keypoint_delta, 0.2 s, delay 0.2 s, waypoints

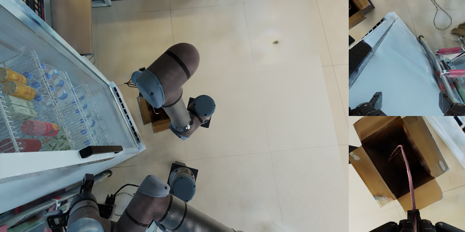R -159 1193 393, 8 98 18, -97 3 25, 5. L -336 702 -167, -47 87 13, -24 2 -97, 88. Camera 1778, 0 99 16, 100 0 0

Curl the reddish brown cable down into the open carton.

R521520491503500497513500499
